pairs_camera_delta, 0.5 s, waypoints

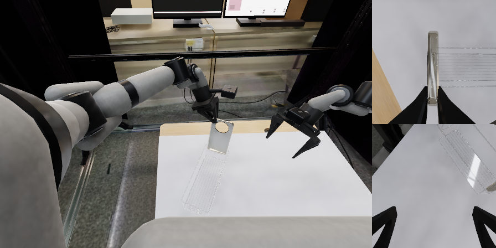R 289 63 556, -53 80 29, -57 -58 57, 89. L 100 -16 650, 43 79 44, -40 60 -69, 11. Base. Camera 665, 0 -70 -72

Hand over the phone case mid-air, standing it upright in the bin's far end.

R: position x=+0 y=+0 z=+0 grip=+1 | L: position x=+1 y=+12 z=+14 rotation rx=-0.2 ry=-0.1 rz=+0.0 grip=-6 | base forward=+0 left=+0 turn_left=+0.0
